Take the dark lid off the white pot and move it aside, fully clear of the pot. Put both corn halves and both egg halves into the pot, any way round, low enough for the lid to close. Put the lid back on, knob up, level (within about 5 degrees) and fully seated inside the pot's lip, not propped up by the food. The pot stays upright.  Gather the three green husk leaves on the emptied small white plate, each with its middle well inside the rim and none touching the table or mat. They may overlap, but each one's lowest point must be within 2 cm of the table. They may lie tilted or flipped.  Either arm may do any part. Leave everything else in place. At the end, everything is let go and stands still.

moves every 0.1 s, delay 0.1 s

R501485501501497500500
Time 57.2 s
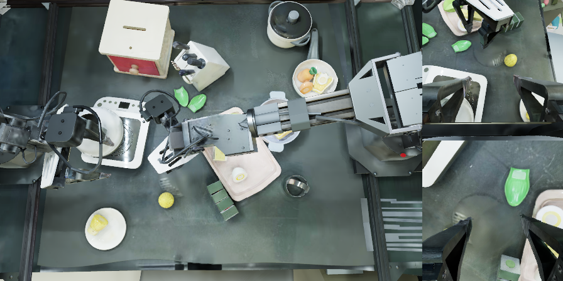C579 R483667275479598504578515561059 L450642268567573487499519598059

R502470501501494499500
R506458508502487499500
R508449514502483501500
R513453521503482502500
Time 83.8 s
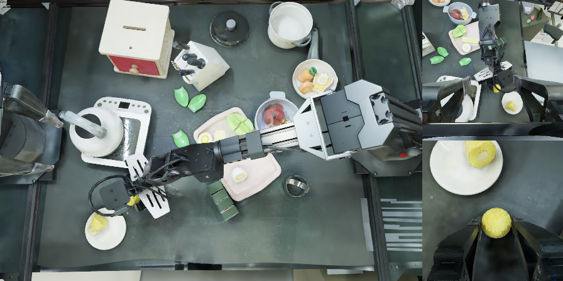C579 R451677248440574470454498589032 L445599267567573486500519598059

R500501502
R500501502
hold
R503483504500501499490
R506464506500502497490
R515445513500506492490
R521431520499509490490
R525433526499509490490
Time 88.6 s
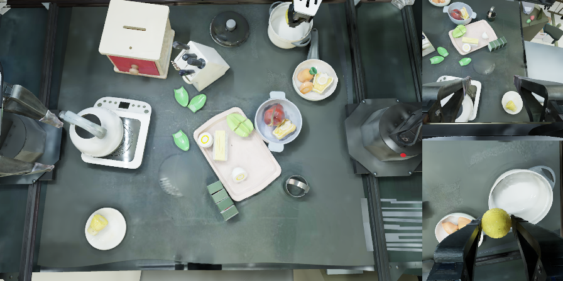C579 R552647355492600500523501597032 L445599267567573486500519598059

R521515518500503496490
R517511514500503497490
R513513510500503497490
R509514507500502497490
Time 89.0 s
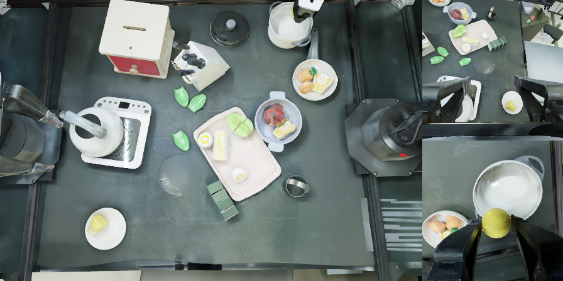C579 R557650360495600502526500597032 L445599267567573486500519598059

R510516506499502496490
R511515505499503496490
R511514505499504497490
R511514504499504497490
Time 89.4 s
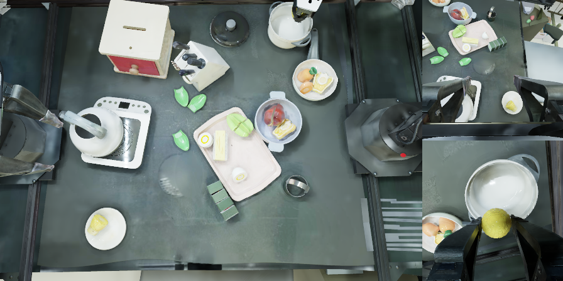C579 R558653363497600503527498596032 L445599267567573486500519598059

R511515503499503497490
R511514502499503496490
R509511501499502497490
R509509500498502498490
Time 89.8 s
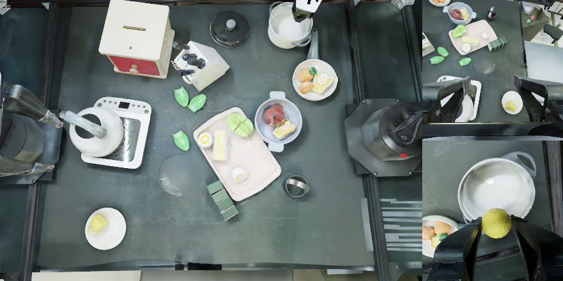C579 R559655364499600504529496596032 L445599267567573486500519598059

R508508500498502498490
R507508499
R508508498498501498490
R507507499
R507508499
R506507499
R507507499
R507507499
R506507499
R506507498
R507507498
R510516498497501498490 L498510492499497504500
R513525498497501498490 L496519484498495509500
R513532498497501498490 L493528476498494513500
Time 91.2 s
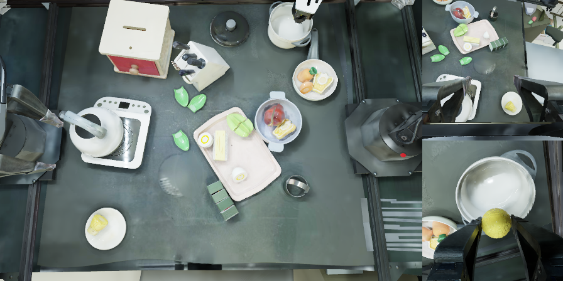C579 R560657364500600504530496595032 L445600266566574487495521598059

R511534499497501498490 L492534475499492516500
R509534498497501498490 L493535477500490517500
R507534498 L493535478500490517500
R507531497 L493535480500490516500
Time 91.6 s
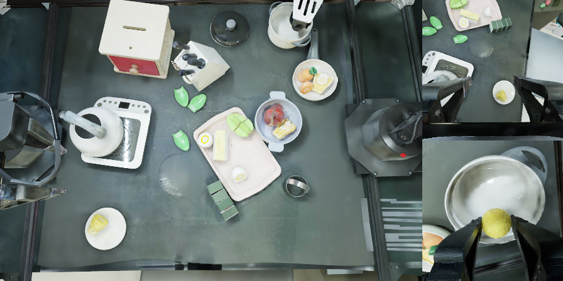C579 R561666365500600503531497595032 L443611258553585492480522595059

R508527497 L493535480500490516500
R508519497498500499514 L494535481501489516500
R508512497498500499509 L493535481501488516500
R506493498498500498505 L493533481501489514500
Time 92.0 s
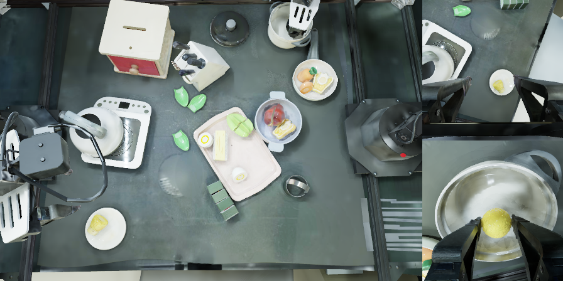C579 R561672365500600503530497595038 L442623251536593498462516591059

R505477499 L493530482501489513500
R503474502 L494520487501492510500
R502468500 L495517487501493509500
R504464497 L495518486501492509500
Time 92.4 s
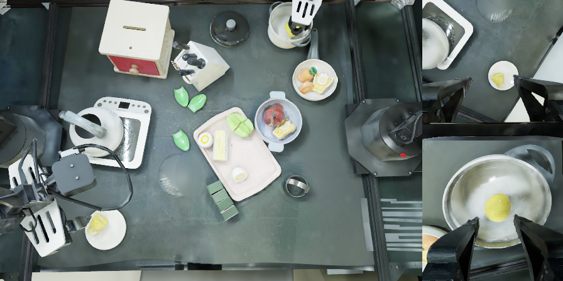C579 R561666364502600501530499595041 L441634246521598503449508585059

R505462497 L495518486501492508500
R510469488501500501500 L494521484502491509500
R516475479 L494525482503489512500
R520475475 L493527481503489512500
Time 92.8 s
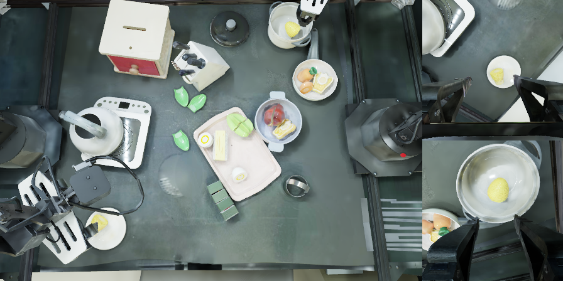C579 R563654362501600502530498595041 L440642241508599507439499579059

R521475474500500500500 L493527482503489510500
R516483481 L494517486502493506500
R510494488 L494515488502494506500
R507501495 L494516489503493507500
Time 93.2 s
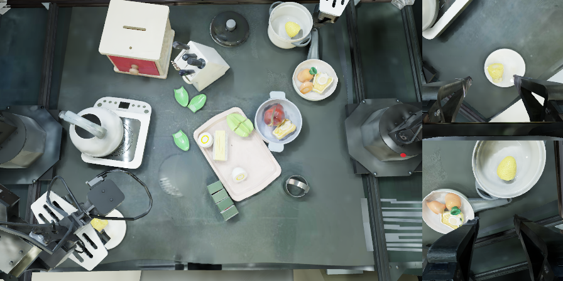C579 R567646355499600504530496595041 L438652236495599512430488571059

R505504497 L494516489503492507500
R505504497 L495509493502495505500
R505504497 L494507496502496504500
R504504497 L495506497501497503500
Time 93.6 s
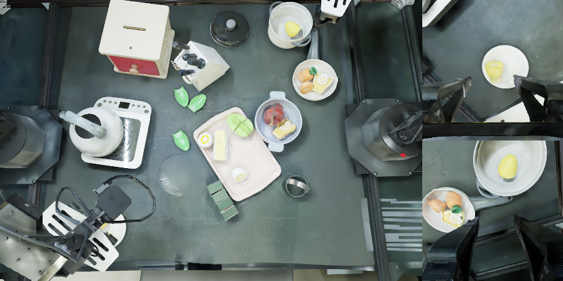C579 R568645355499600504530496595041 L437658234486598515426480565059

R505505497 L495506497501497502500
R505505497 L496505498501497502500
R505504498 L496504498501497502500
R505504498 L496504498501497502500
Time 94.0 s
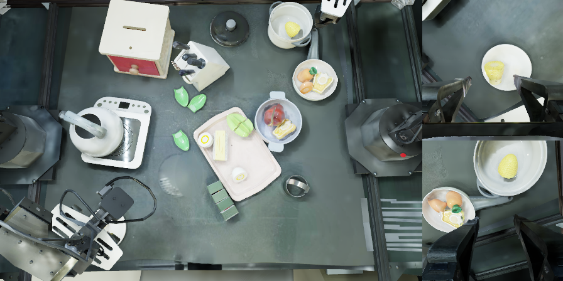C579 R568645354499600504530496595041 L436661233482597516425476562059

R504504498 L496503498501497501500
R504504498 L497502498501497501500
R504504498 L498499499
R504504498 L498496499
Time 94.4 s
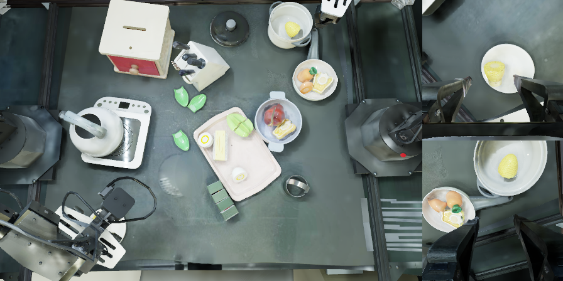C579 R568645354499600504530496595041 L436664233479596517424473559059

R504504498 L498495499
R504504498 L498495499
R504504498 L498494498
R504504498 L498495499
R504504498 L499494498
R503504498 L498495499
R504504498 L498495499
R503504499 L498495499
R503504499 L498495499
R503503498 L498495499
R504504499 L498495500
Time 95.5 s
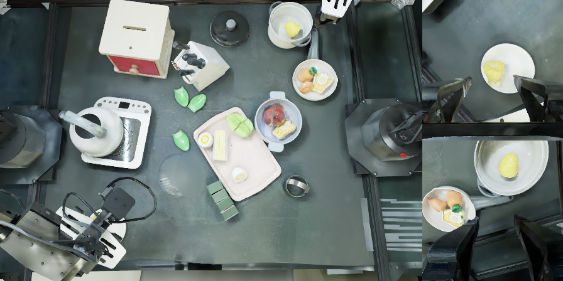C579 R568645354500600504530497595041 L435664233478596517424472559059

R504503499 L499495500
R503504498 L499496499
R503504498 L499495499
R504503499 L500495499
R503503498 L499496499
R503504498 L499496499
R503503499 L500495499
R504503499 L499496499
R504504499 L500495499
R503504498 L500495499
R503503499 L499496499
R503503498 L499496499
R503504498 L500495498
R503504498 L499496499
R503504498 L496507500498500498500
R503503498 L493519501498500498500
R504504499 L490524503
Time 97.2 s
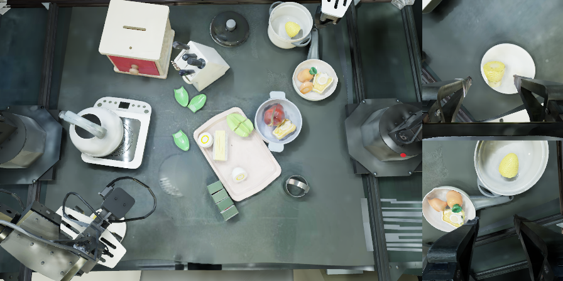C579 R568646354500600504530497595041 L435666233479596516423473558059

R503503499 L490525504
R503503499 L491521505
R503503499 L491517505
R503502500 L493510504501501500461
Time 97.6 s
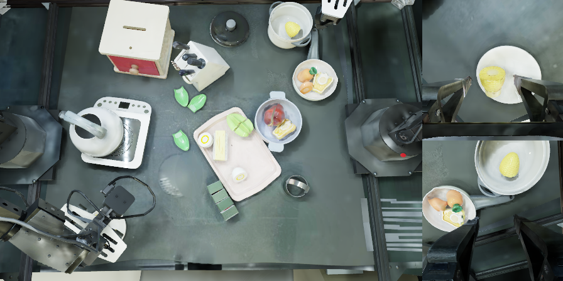C579 R568646354500600503530497595041 L434673233480597515423475559059

R503502500 L495505503501501500461
R502501500 L495503502501500501475
R502502500 L495502502501500501490
R502502500 L495502503501500501491
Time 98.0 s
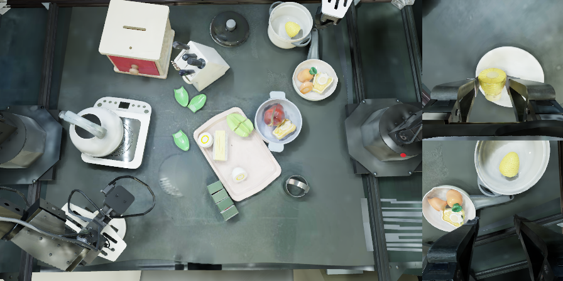C579 R568646354500600503530497595041 L433674233481597515423476559031

R502501500 L495502503501500501491
R502502499 L495502503501500501491
R502502500 L495502503
L495502503
L494502503
L495502502
R501501500 L495502503
L500485500
L506467496
L520455500
L531451506
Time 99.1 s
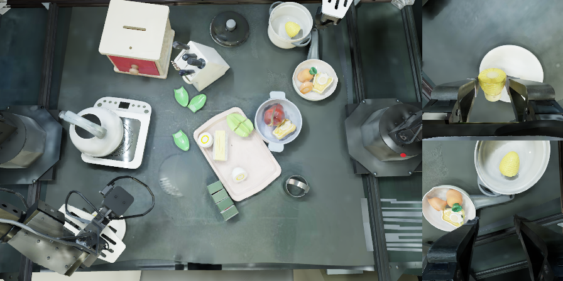C579 R569646354500600503530497595041 L434669233478596517424473558030

R501502500 L536459514
L536468518
L535475519
L535480520
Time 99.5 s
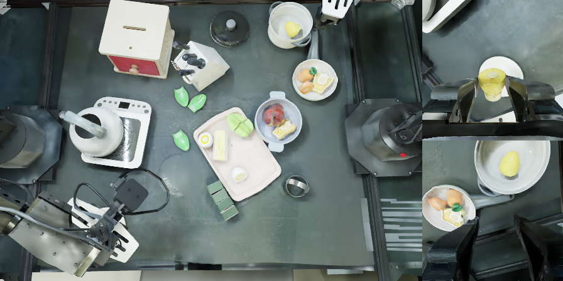C579 R569646354500600503530497595041 L444658237478596516424473559030

L536484522
L536487523
L536490524
L536492524
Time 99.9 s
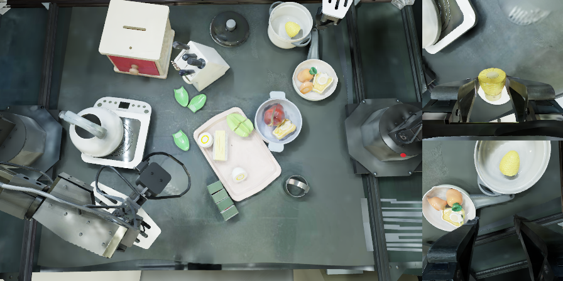C579 R569646354500600503530497595041 L456653244479597515424474559030

L537495524
L537496523
L536500524
L535501524
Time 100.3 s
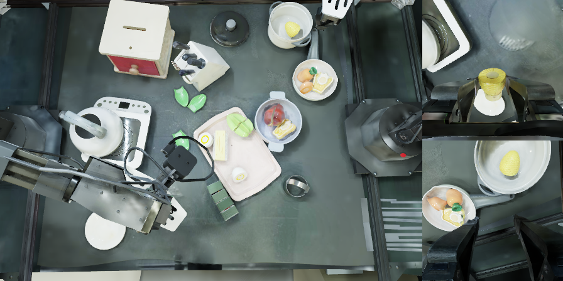C579 R569646354500600503530497595041 L467653252479596515424474559030

L524499517
L521501514501500499490
L521503513
L521504513
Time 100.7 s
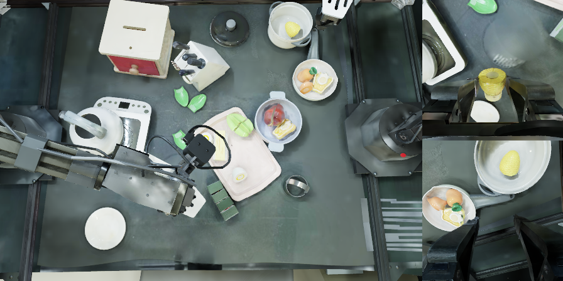C579 R569646354500600503530497595041 L475656257478596516424473559030

L516500512
L511502509
L509504506
L509504506
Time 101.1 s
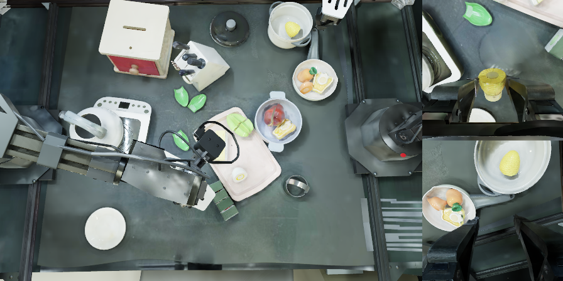C579 R569646354500600503530497595041 L479659260477596516424472558030

L509503506
L509501506
L508501506
L508501506
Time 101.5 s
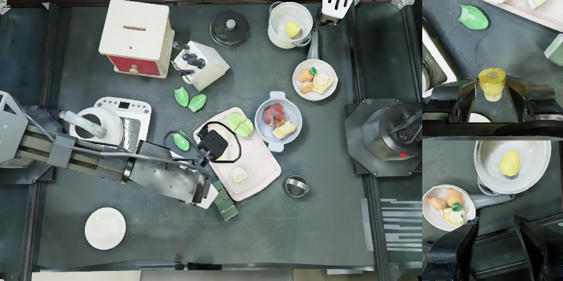C579 R569646354500600503530497595041 L481662261477596516424472559030

L507500505
L506498504
L506495505
L505494504
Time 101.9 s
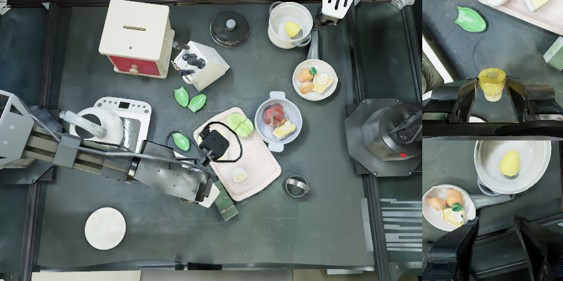C579 R569646354500600503530497595041 L481664261477596516424472559030

L505494504
L504494503
L504494504
L504494503
L504494503
L505494503
L504494503
L504494503
L504494504
L505493504
L503494503
L503495502
L503495502
L502495502
L503494502
L503494502
L503495502
L503495501
L503494502
L503494502
L502495502
L503506503
L504516504499500497490
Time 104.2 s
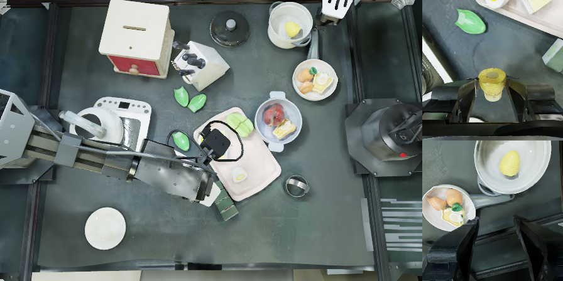C579 R569646354500600503530497595041 L482664262478596516424473559030

L503523504
L500525505
L499521503
L499517503
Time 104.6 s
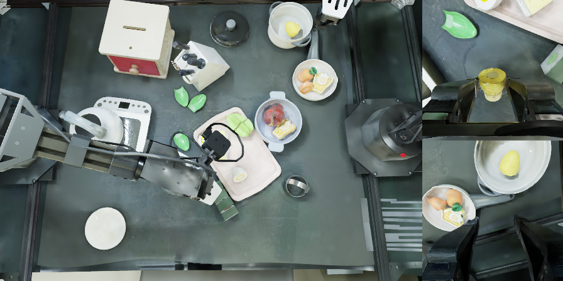C579 R569646354500600503530497595041 L483671262480597515423475559030

L499510503500500501514
L499504503500500501514
L499499503500500500510
L499498502
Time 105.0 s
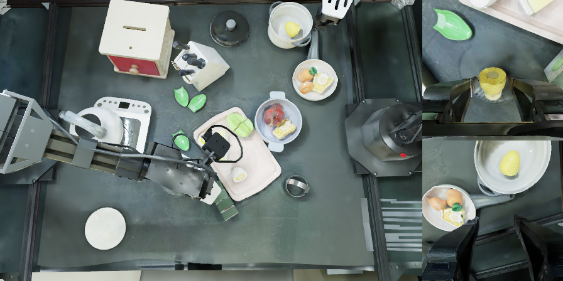C579 R569646354500600503530497595041 L483675262480597515423475559042

L499498502
L499498502
L499498503
L500483502499500498500
L501468502498500497500
L503463501497500496500
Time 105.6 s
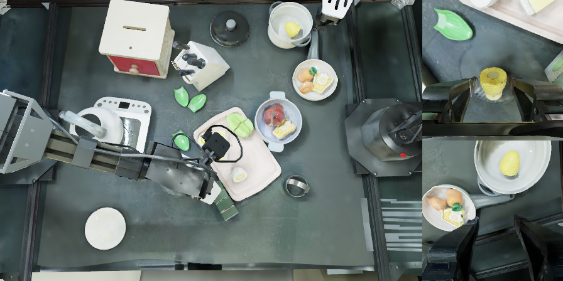C579 R569646354500600503530497595041 L483674262479597515423475559043

L500457500495500493500
L496453500493500490500
L491451501493500489500
L482456503494499491500
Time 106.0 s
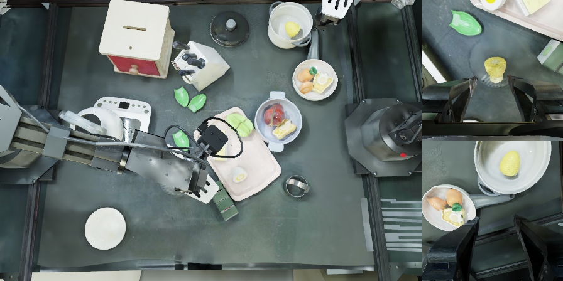C579 R569646354500600503530497595041 L482662262486599509422483560043

L474461504495500493500
L470464504496500494500
L479475504497500496500
L478478505498500497500
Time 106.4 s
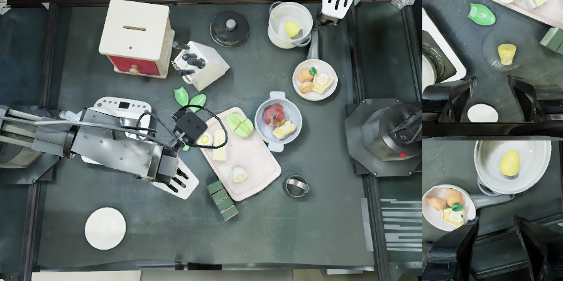C579 R569646354500600503530497595041 L474650263493600504421492560043

L472477507
L467472508499500498500
L477480506
L476481507
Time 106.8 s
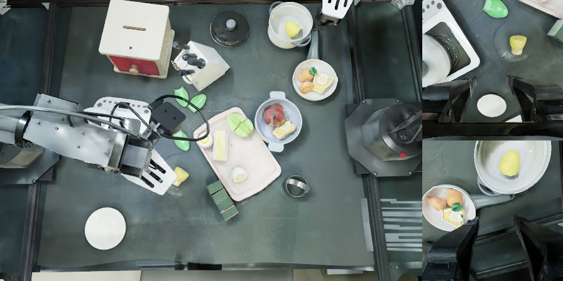C579 R569646354500600503530497595041 L466642264496600503420495560043

L471480508499501499500
L466475510
L476483507
L476483508499500499500
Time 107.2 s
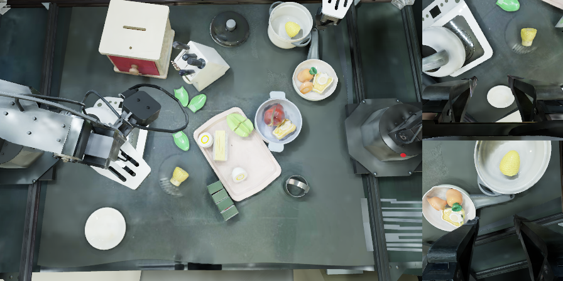C579 R569646354500600503530497595041 L457635266497600502421496561043

L472481508
L466475510499500499500
L477484507
L478483507499500500500
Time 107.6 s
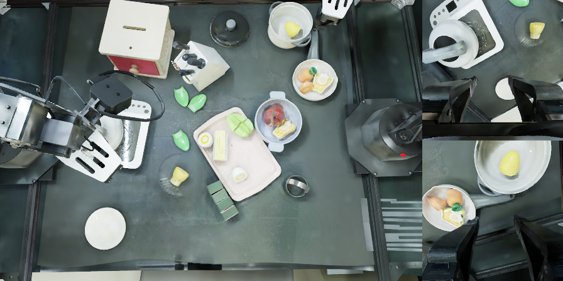C579 R569646354500600503530497595041 L448628268499600501421498561043

L475479507499500500500
L474476508
R491499491500497500500 L483486504
R482498482500493500500 L492495502
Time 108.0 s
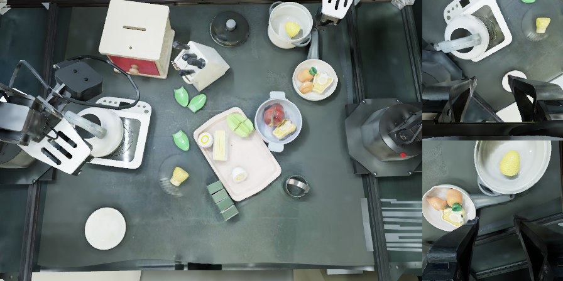C579 R569646354500600503530497595041 L440620270499600500420499560043

R473497473500489500500
R470497468500488500500
R470497468501489500504
R471496468501490500500
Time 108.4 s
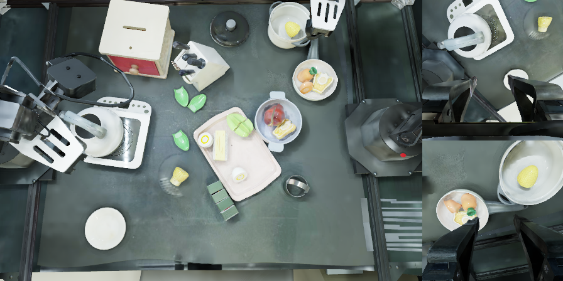C579 R561646346500600503519497598041 L439620270499600500420499560043

R471497468500491500500
R470497468500491500500
R470497469501492500500
R469496470501492501500
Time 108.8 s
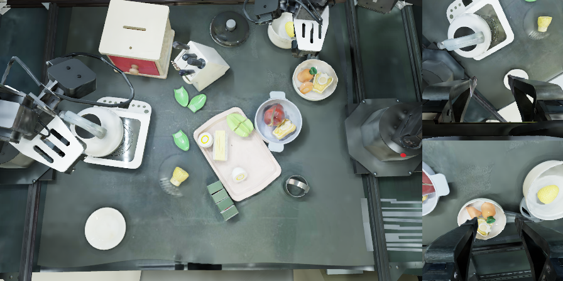C579 R551646335501600502508498600044 L439620270499600500421499561043

R468497470501492501505
R468498471500491501505
R468498470500491500505
R468498470500491500500
